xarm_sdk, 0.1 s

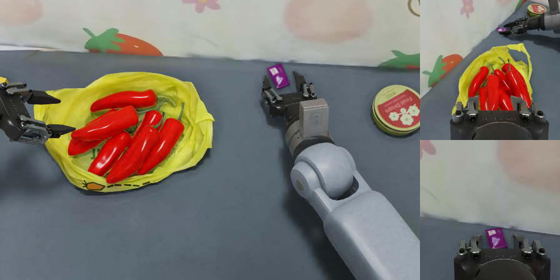R 675 -61 7, 88 18 -45, 20 -98 0, 58. L 491 321 163, 35 -54 -77, -84 -55 0, 59. Camera 122 59 934, 40 2 -92, 5 -100 0
right.set_servo_cartesian([675.0, -61.0, 7.4, -179.8, -63.3, 11.4])
right.set_gripper_position(481)
left.set_servo_cartesian([490.6, 321.0, 163.2, 179.7, -40.1, -56.6])
left.set_gripper_position(486)

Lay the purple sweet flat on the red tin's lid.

right.set_servo_cartesian([673.5, -60.9, 5.1, -180.4, -63.0, 12.0])
right.set_gripper_position(145)
left.set_servo_cartesian([490.6, 321.2, 163.2, 179.7, -40.1, -56.6])
left.set_gripper_position(484)
